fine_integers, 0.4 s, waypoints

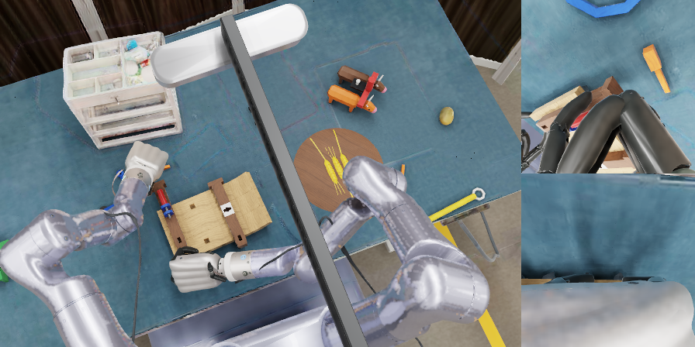R 266 119 26, 34 3 -94, -8 100 0, 33, tips -14 96 115, -32 119 142, -31 74 86, -43 74 67, -58 71 57. L 464 144 60, -31 -2 -95, 81 -52 -25, 33, tips 21 94 119, 44 118 142, 34 77 77, 47 83 63, 62 81 51. Camera -24 59 1262, 33 -12 -94, -35 -94 0
26609,11914,2598,-1147,27906,191,3297,-1413,9585,11548,-3178,11904,14214,-3123,7413,8620,-4261,7419,6710,-5839,7121,5714,46372,14398,6006,-25933,-14607,4297,3285,2112,9415,11944,4437,11773,14211,3373,7691,7702,4666,8350,6258,6157,8075,5130

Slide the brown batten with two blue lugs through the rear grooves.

26614,11922,2607,-1137,27908,196,3183,-1438,9548,11617,-3179,11917,14218,-3115,7414,8603,-4261,7420,6710,-5839,7121,5714,44174,14165,4629,-25878,-14517,4419,2983,2143,9367,12020,4439,11808,14222,3373,7691,7701,4666,8350,6257,6157,8075,5130
